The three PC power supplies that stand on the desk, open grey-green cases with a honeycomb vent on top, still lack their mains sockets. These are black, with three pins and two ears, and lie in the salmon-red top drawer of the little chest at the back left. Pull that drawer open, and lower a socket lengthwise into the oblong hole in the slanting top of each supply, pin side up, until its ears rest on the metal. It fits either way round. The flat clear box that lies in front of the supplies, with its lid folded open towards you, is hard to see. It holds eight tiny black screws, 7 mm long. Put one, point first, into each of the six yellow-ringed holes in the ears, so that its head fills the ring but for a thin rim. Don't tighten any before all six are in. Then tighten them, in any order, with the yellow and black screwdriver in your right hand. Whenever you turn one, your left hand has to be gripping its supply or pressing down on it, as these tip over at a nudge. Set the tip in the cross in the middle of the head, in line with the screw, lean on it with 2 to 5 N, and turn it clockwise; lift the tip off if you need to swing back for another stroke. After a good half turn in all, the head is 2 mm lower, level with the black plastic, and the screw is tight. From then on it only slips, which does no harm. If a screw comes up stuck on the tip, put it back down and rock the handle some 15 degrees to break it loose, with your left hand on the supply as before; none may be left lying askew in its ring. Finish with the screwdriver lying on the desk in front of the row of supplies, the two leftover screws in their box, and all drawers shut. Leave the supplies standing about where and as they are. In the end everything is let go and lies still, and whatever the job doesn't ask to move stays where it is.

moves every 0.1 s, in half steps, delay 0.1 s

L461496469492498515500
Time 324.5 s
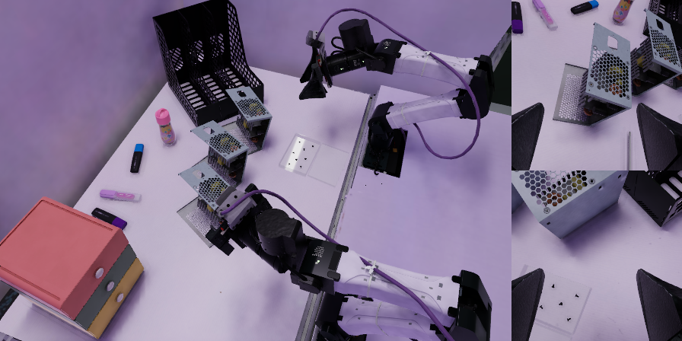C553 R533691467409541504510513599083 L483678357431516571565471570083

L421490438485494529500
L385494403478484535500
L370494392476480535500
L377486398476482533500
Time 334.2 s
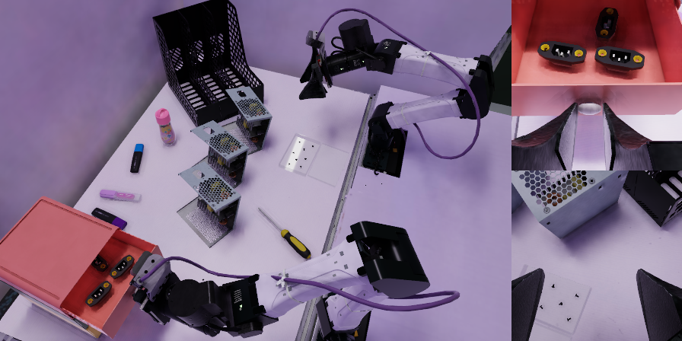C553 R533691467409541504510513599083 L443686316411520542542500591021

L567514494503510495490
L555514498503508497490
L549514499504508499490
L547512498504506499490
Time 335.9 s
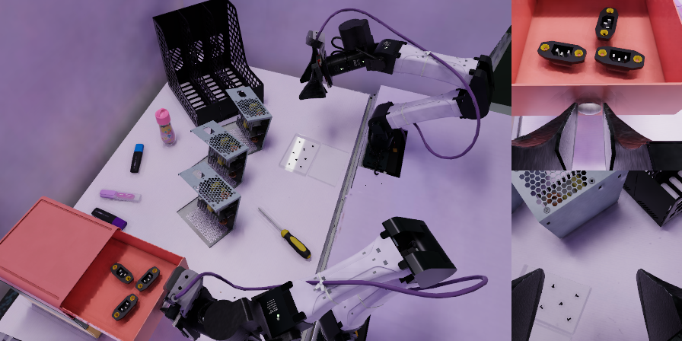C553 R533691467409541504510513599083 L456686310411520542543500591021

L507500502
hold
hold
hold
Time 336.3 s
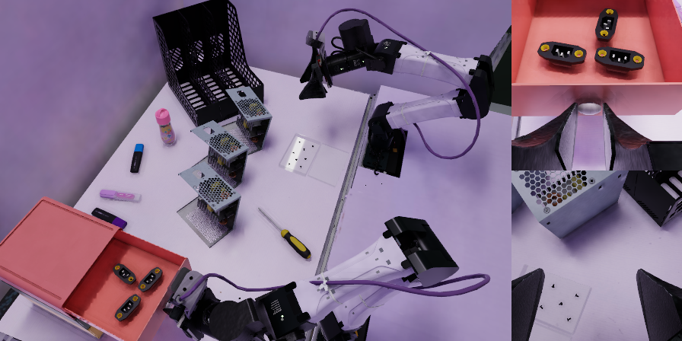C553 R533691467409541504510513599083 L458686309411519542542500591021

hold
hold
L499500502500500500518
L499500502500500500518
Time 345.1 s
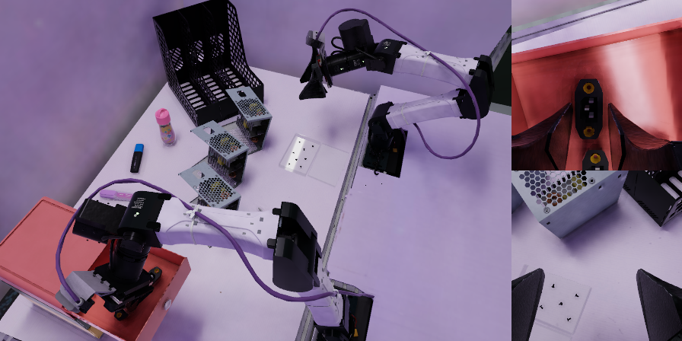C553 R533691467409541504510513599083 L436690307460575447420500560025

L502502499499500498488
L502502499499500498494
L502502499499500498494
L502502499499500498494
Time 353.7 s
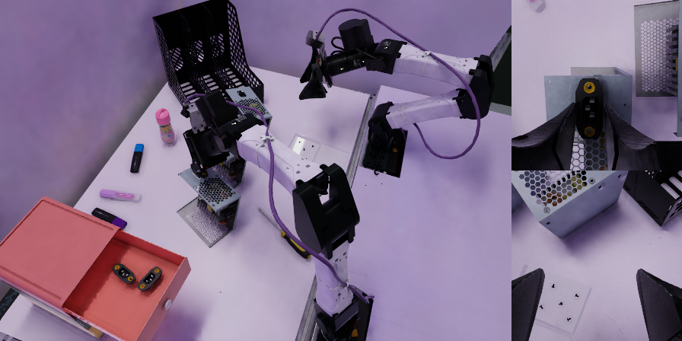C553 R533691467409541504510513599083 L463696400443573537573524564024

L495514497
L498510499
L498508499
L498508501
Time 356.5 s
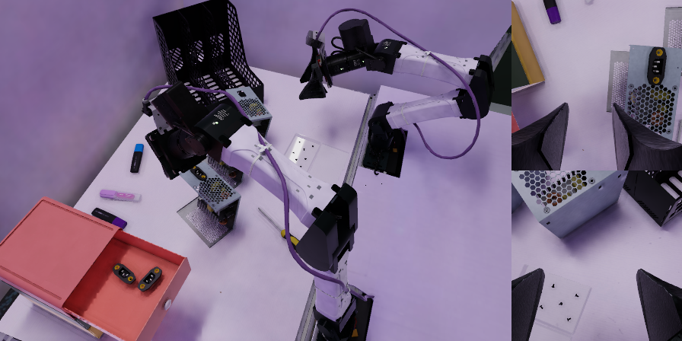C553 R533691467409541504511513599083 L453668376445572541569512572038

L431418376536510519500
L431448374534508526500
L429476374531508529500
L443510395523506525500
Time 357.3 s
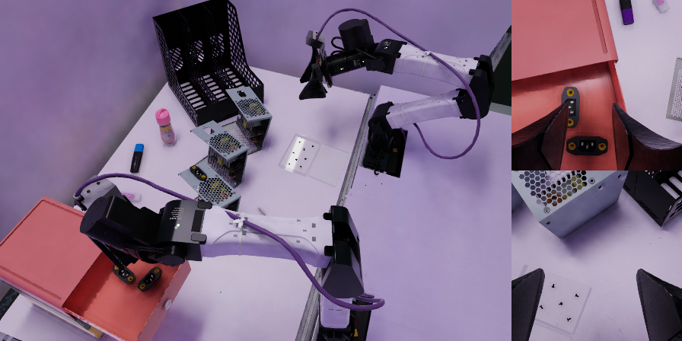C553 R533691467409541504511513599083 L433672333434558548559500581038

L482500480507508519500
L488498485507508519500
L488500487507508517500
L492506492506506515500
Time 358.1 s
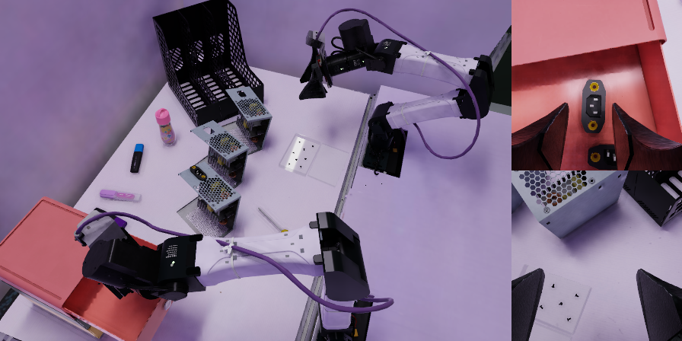C553 R533691467409541504511513599083 L431684327432556548557499582038

L504484507504508507500
L502478508505508509500
L503478505505508509500
L503480505504508507500
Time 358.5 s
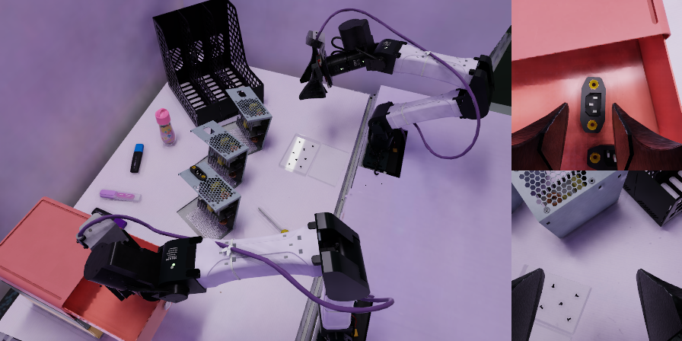C553 R533691467409541504511513599083 L431685327433556548558499582038

L503478505504506507500
L503480505502506508500
L502484506502504506500
L501492504
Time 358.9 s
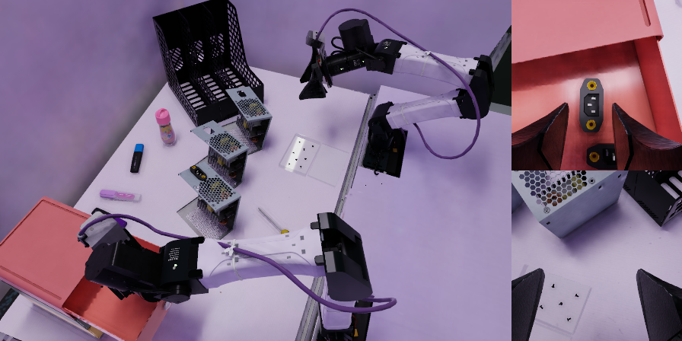C553 R533691467409541504511513599083 L431682327432553551560500580038

hold
L500506500
L499508498
L499508498
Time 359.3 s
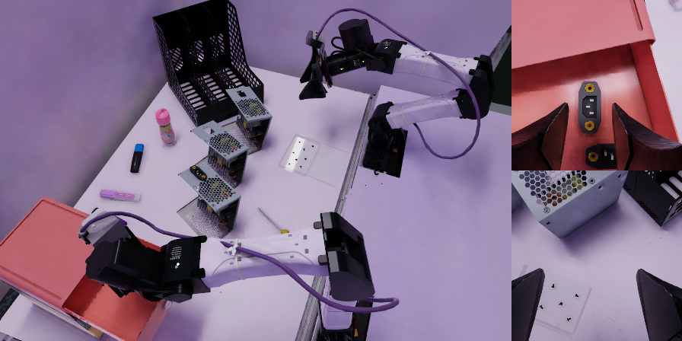C553 R533691467409541504511513599083 L432682328432552551560500580038

L499508498
L499506498
L499506498
L499506498
L499506498
L499506498
L499506498
L499506498
L499506498
L499504498
L499504498
L499504498
L496516501
L495526503
L491532506
L489524507
L488514507
L490510509
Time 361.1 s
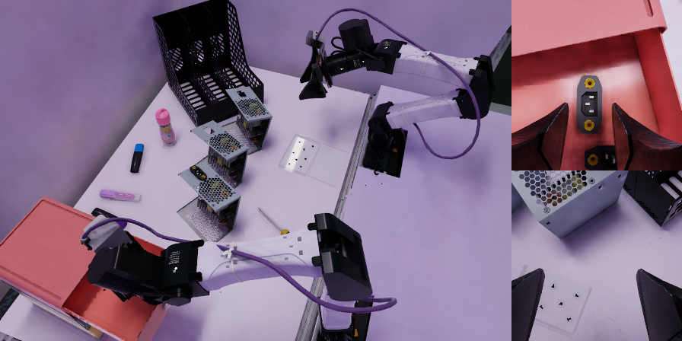C553 R533691467409541504511513599083 L431687327433554550560499580038

L492512508
L494514508
L494510508
L492504508
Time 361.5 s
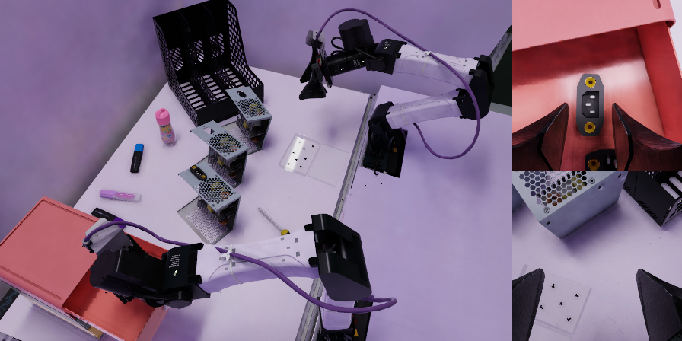C553 R533691467409541504511513599083 L431690327433554550560499580038

L492498508
L492496510
L494496510
L494496510
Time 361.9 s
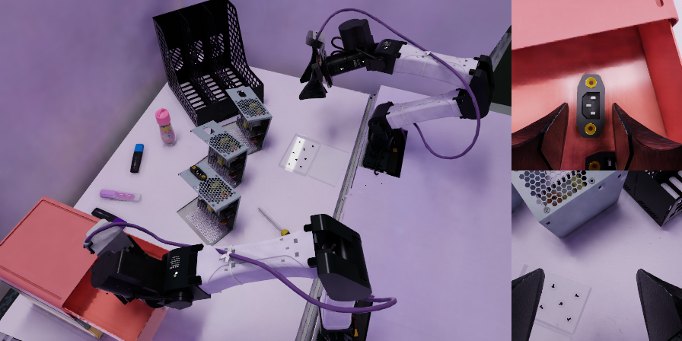C553 R533691467409541504511513599083 L431690327432554550560500580038

L494498508
L496498507
L497498505
L499498504
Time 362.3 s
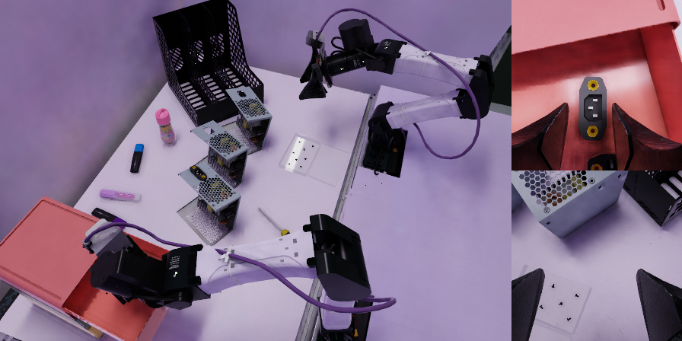C553 R533691467409541504511513599083 L430690327432553550559500580038

L499500504
hold
hold
L501500502500502500494
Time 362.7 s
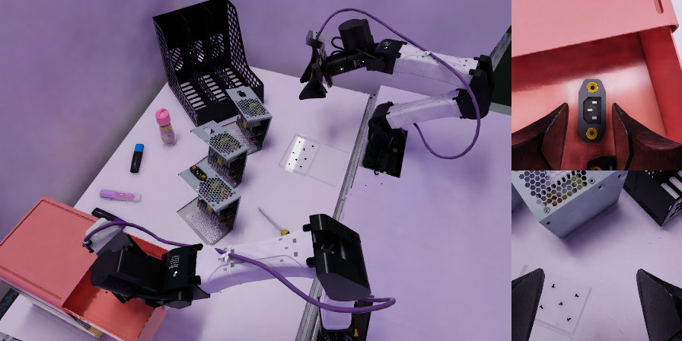C553 R533691467409541504511513599083 L430690328432553551560500580038

L500500500500502500494
L500500500500502500488
L502500499500502500488
L502498499500502500488
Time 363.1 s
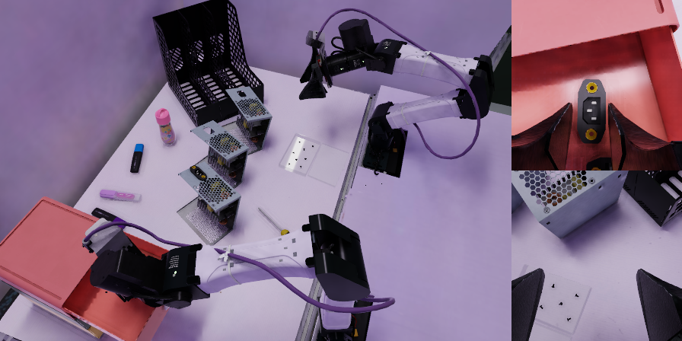C553 R533691467409541504511513599083 L430690328432553551560500580028

L502496499500502500488
L502496499500502500494
L502496501500502500494
L502496501500502500494
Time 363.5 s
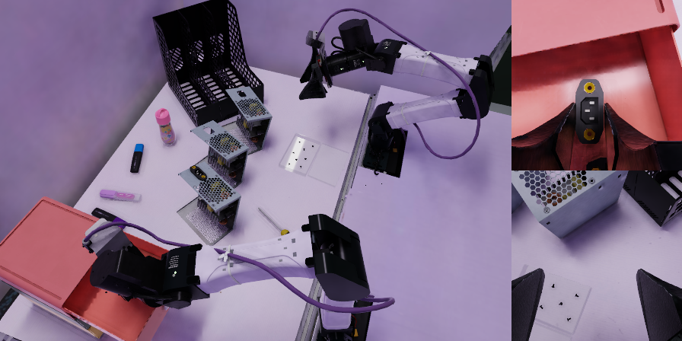C553 R533691467409541504511513599083 L430690328432553551560500580024

L502496501500502500504
hold
hold
hold
hold
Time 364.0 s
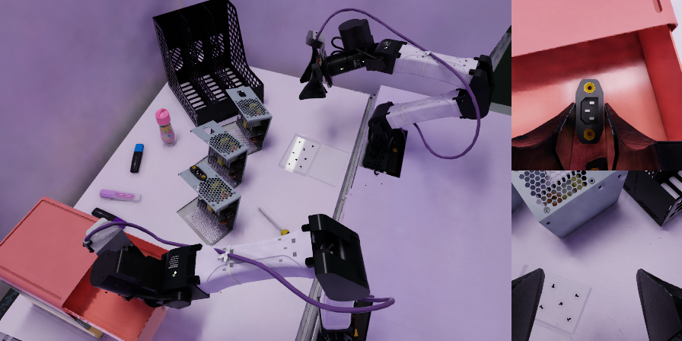C553 R533691467409541504511513599083 L430690328432553551560500580024

hold
hold
L516456498499496488500
L531416494498492478500
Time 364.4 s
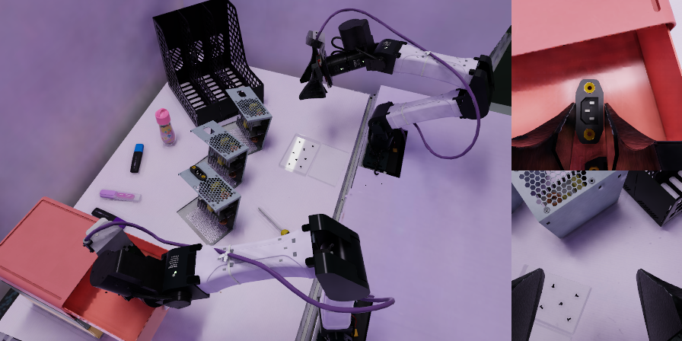C553 R533691467409541504511513599083 L431690328433554551561499580024

L531374523494490485500
L529366552490488492500
L537406600486490495500
L539428628486490502500
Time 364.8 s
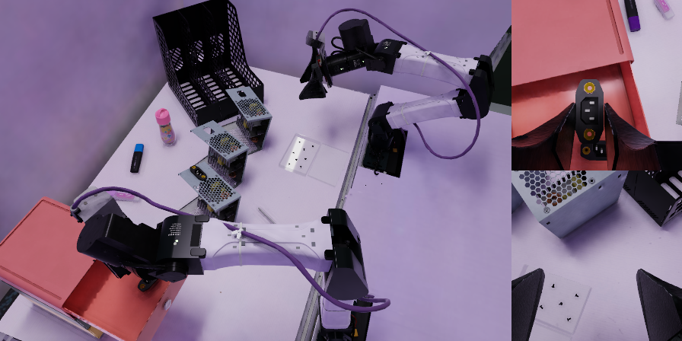C553 R533691467409541504511513599083 L433665336433554550561503579024

L536458642488488507500
L533472644491486513500
L531484645494484518500
L527486648500484523500
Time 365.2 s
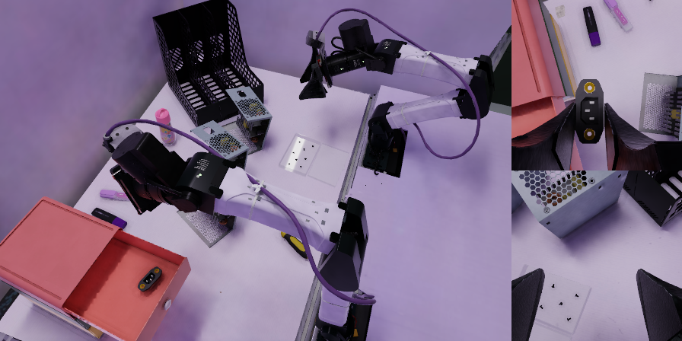C553 R533691467409541504511513599083 L443662364435557551566509575024

L522498650503484526500
L520518650504484524500
L518544651505486519500
L516558653505486517500
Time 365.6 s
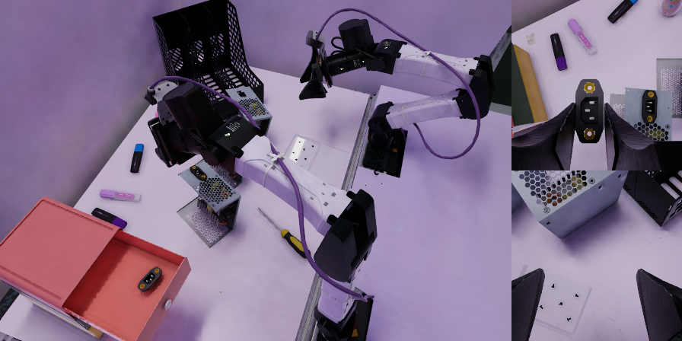C553 R533691467409541504511513599083 L451662387433552553568514572024

L520560652507486519500
L525552653512488520500
L523542641513488519500
L520532627513490517500
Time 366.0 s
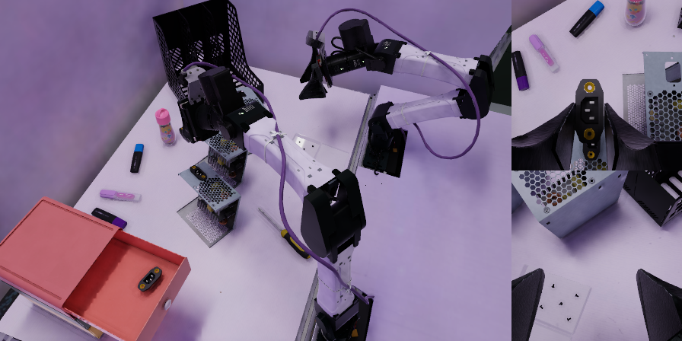C553 R533691467409541504511513599083 L461676416433550555571519568024

L509516603514488515500
L503496588517490516500
L499484566518488514500
L498482554516488512500
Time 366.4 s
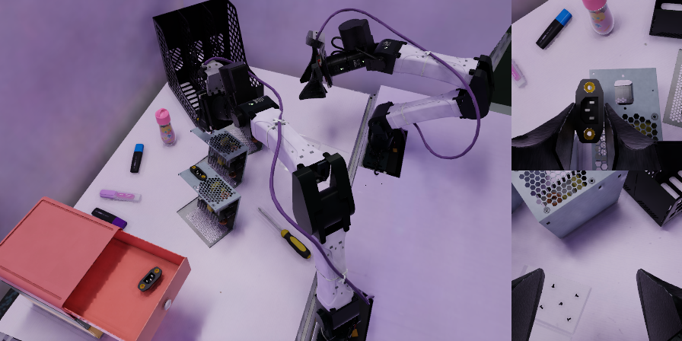C553 R533691467409541504511513599083 L466683431433549556572522566024

L497492544513490509500
L500504537508490508500
L498518523503490503500
L497524513499490502500
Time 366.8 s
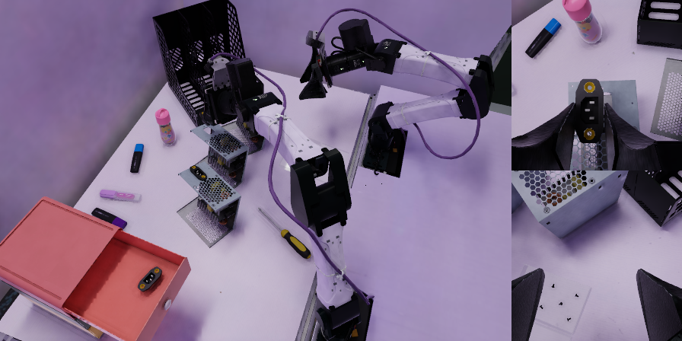C553 R533691467409541504511513599083 L468685436433548557572522566024

L493518506499490502500
L491514498499490502500
L489504499501488504500
L489498499503488503500
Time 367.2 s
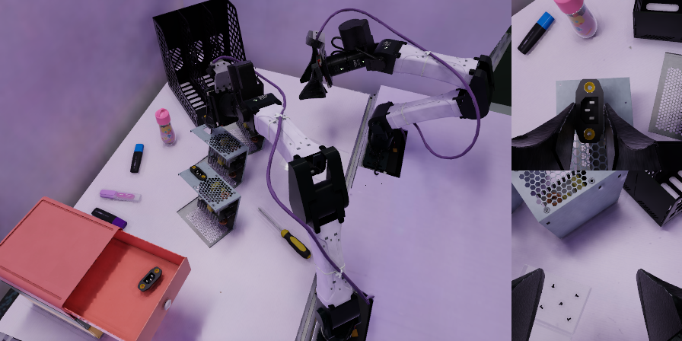C553 R533691467409541504511513599083 L469689437434551556573523565024

L489496499503490503500
L492496500505490503500
L492494500505490505500
L490494501505490505500
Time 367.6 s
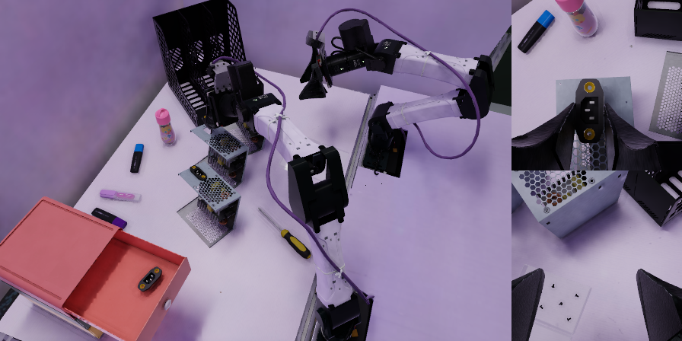C553 R533691467409541504511513599083 L469690437434551555572523565024

L492494500505492505500
L492496502505494503500
L495496503505496503500
L497500503
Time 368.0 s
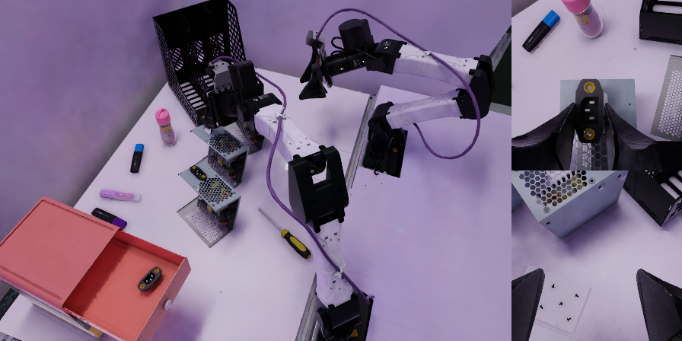C553 R533691467409541504511513599083 L468689437431549553569524568025

hold
hold
L502506499
L501508498
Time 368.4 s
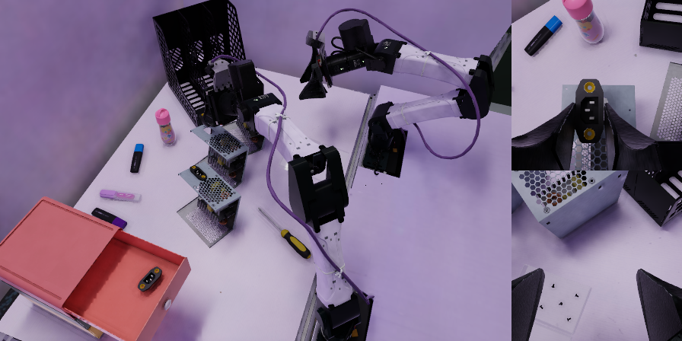C553 R533691467409541504511513599083 L467688437430547554569523569025

L503510497
L503510497
L501508498
L502504499
hold
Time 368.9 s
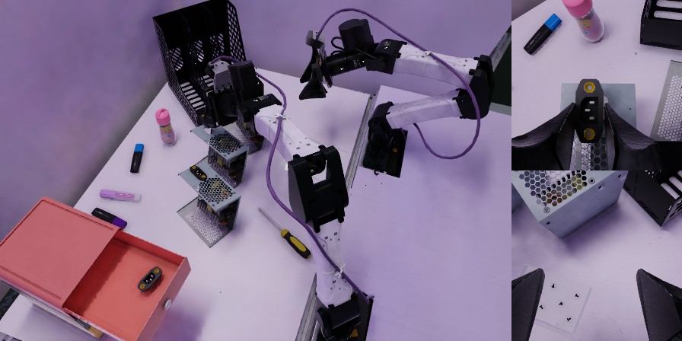C553 R533691467409541504511513599083 L467689437430548553569523569025

hold
L502508501496500499500
L503514503493500498500
L503518503493500496500
L501516504491500496500
L499500502
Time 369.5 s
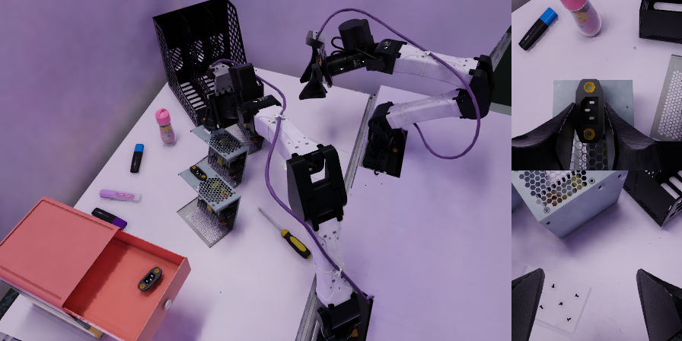C553 R533691467409541504511513599083 L468694437432552552570525567025

L499486502
L500480500
L500478500
L498478501
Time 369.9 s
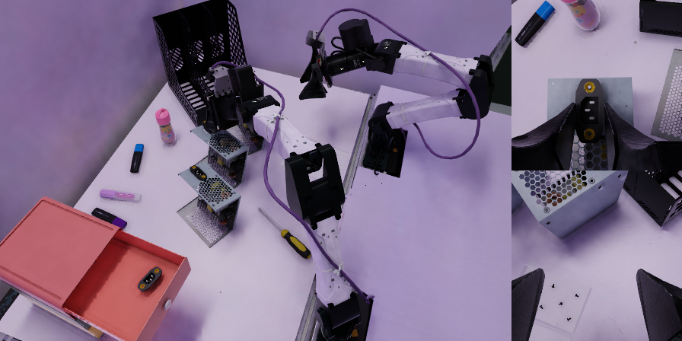C553 R533691467409541504511513599083 L468695438432553551570525567025

L498478501
L498480501
L500488500
L499496498
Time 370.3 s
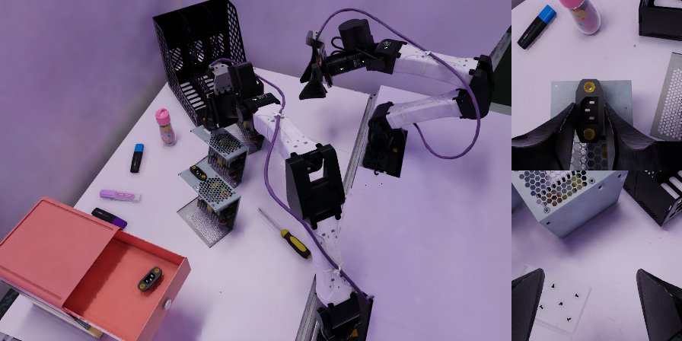C553 R533691467409541504511513599083 L468692438432552551570525567025

hold
hold
L500496500
L500496500
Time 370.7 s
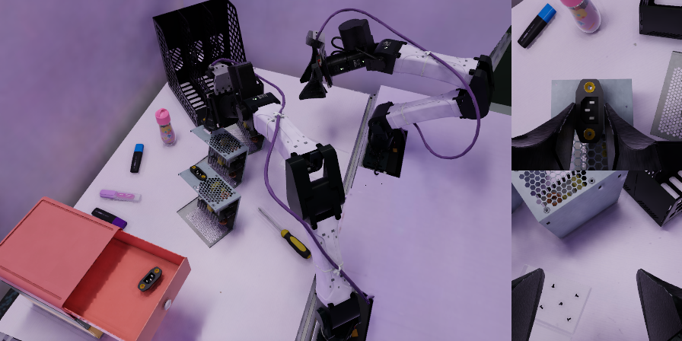C553 R533691467409541504511513599083 L468693438432552551569525567025

L498496501
L498496501
L498496501
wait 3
L499508502500500500500
L499518502498500499500
L499522502
L499526502
L499530502495500497500
L494532500498500499500
L491534496502498499500
L491528496
L492532494
L495524495
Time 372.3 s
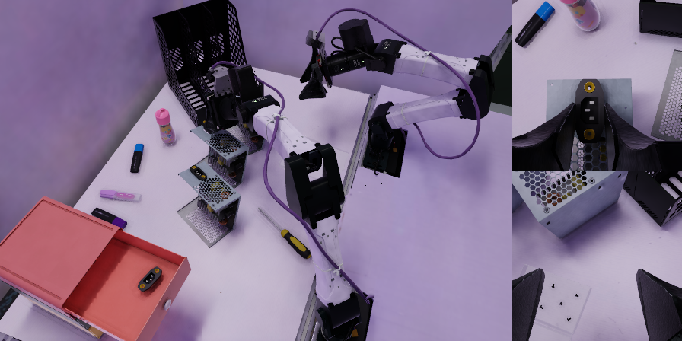C553 R533691467409541504511513599083 L468696438432553551569526567025

L495518497
L497516497
L499514496
L499514496
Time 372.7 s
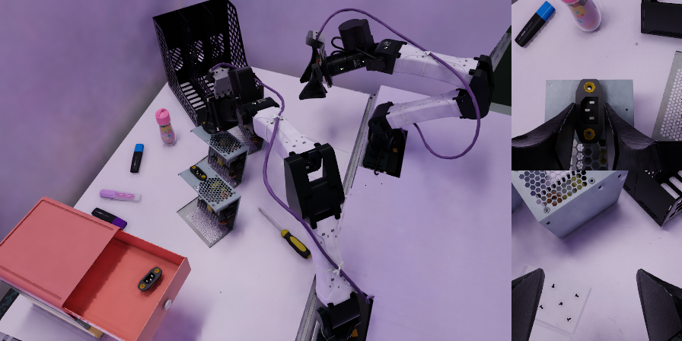C553 R533691467409541504511513599083 L467696438431552551569526568025

L499516496
L499514496
L499512496
L499510496
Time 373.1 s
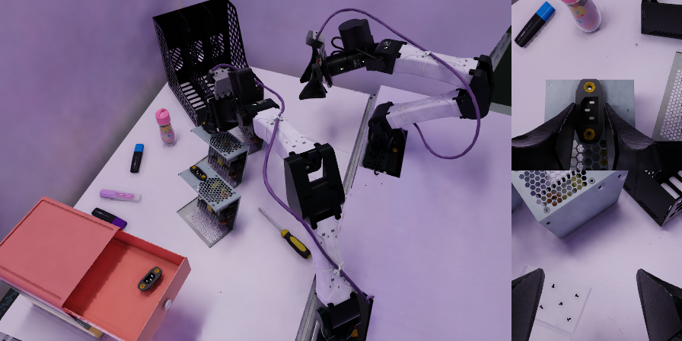C553 R533691467409541504511513599083 L467697438431551551569525568025

L499510496
L499510496
L499510496
L499510496
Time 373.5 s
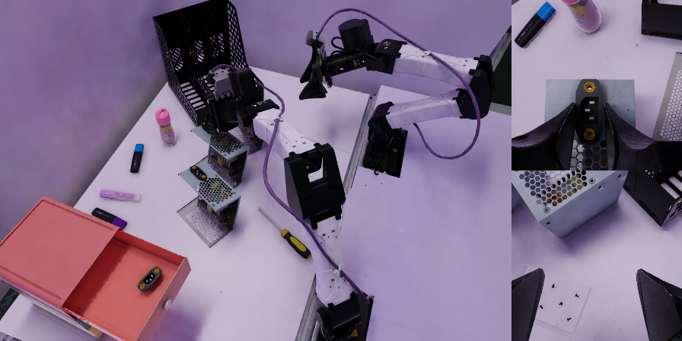C553 R533691467409541504511513599083 L467697437431551551569525568025

hold
L502504499
L502504499
L501502498498500501514
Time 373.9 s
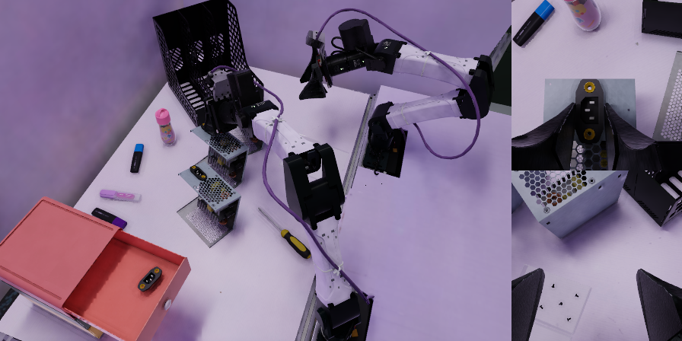C553 R533691467409541504511513599083 L467697438431551551569524568025

L501504498498500501514
L502504499498500501512
L501502498
hold
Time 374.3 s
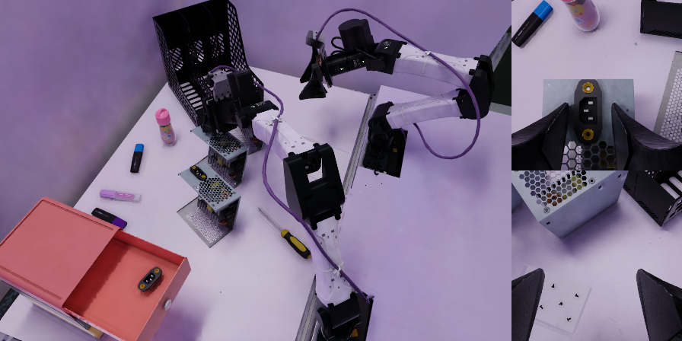C553 R533691467409541504511513599083 L467698438431551552569524568037

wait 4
L513466463493492496500
L523430430489482490500
L515392393493472489500
L498356370502462491500
L479336352512452497500
L462330343520444499500
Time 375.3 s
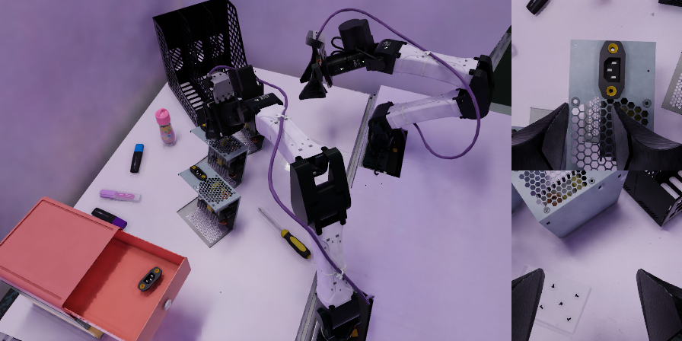C553 R533691467409541504511513599083 L469688423430560540563524574038

L461348330520438497500
L466372327519434493500
L471396323518430489500
L474410320517428487500
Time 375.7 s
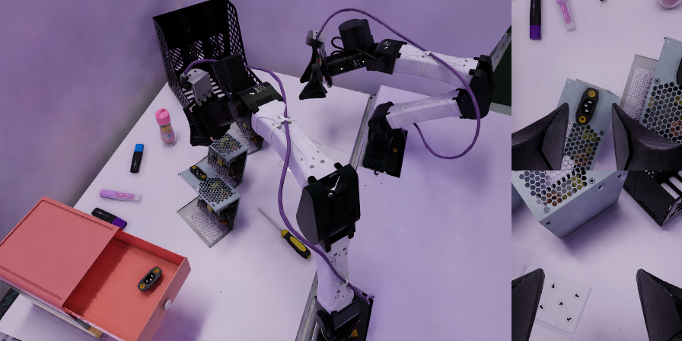C553 R533691467409541504511513599083 L462671399423560522539516591038

L475424314519422487500
L476432312520418488500
L479444315520414490500
L481456321518414491500
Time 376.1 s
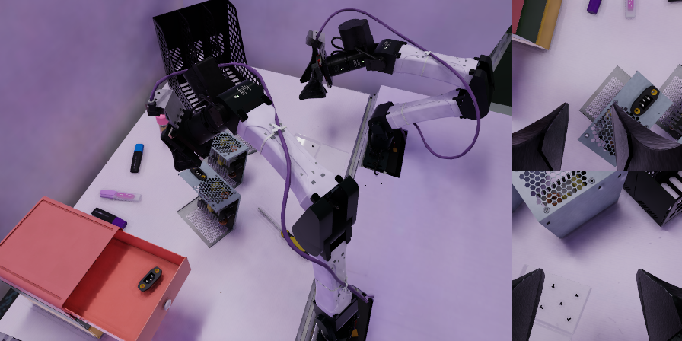C553 R533691467409541504511513599083 L456664373426567497503507600038

L481472331517414493500
L477492338514412492500
L472520350509414494500
L466538358506414492500
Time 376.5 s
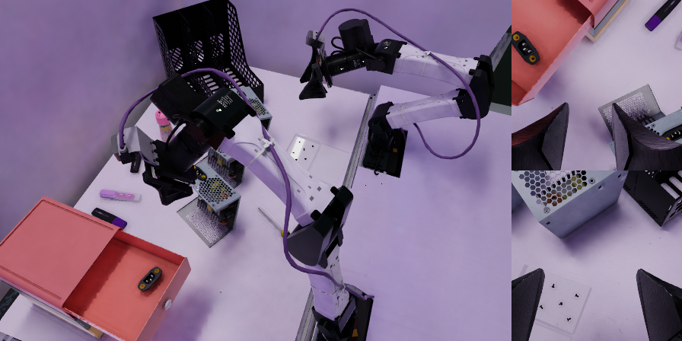C553 R533691467409541504511513599083 L452660351433570477467499594038

L468544374503424497500
L466542389502432501500
L471536415502446506500
L476540434499456502500
